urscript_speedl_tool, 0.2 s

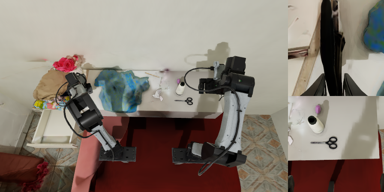R 311 642 374, 0 89 46, 100 2 -3, 98. L -393 895 505, -14 86 49, 96 -2 29, 22. Camera 1062, -1 89 46, 100 1 0

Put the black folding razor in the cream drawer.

speedl(in_tool([0.000, 0.000, 0.000, 0.00, 0.00, 0.00]), a=5) # right
rq_move(0) # right
speedl(in_tool([-0.001, 0.001, 0.010, -0.02, -0.03, 0.00]), a=5) # left
rq_move(215) # left
